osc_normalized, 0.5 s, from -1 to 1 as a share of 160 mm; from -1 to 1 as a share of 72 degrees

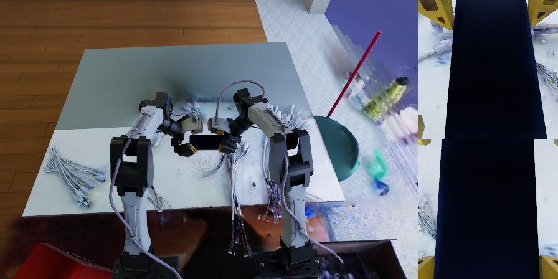R 428 -36 104, -1 59 -81, 100 0 -1, 70. L 432 63 114, -2 -69 -72, -100 4 -1, 94. Camera -113 25 908, 57 -2 -82, -5 -100 -1

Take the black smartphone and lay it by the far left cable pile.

[0.002, -0.003, 0.000, -0.004, -0.003, -0.002, 0.38, -0.002, 0.001, -0.002, 0.002, -0.001, 0.002, 0.32]
